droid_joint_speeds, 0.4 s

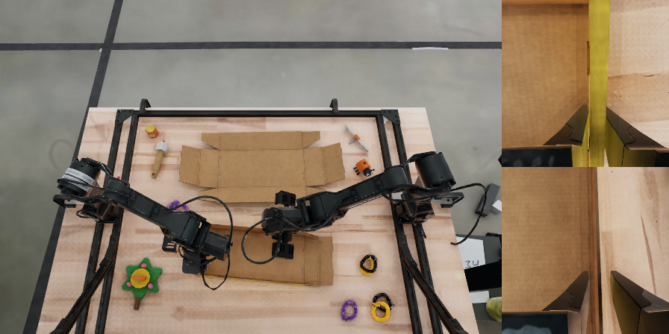R joints 11 108 62 -16 8 13, -56 -40 48, 5 50 -87, 100 -9 0, 15. L joints -19 107 62 -44 1 75, -108 168 24, -1 -1 -100, 9 100 -1, 8. Camera -301 6 1047, 41 1 -91, 0 -100 -1

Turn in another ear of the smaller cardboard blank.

[0.01, -0.25, -0.09, -0.50, -0.07, 0.05, 0.89, 0.00, 0.00, 0.00, 0.00, 0.00, 0.00, 1.00]
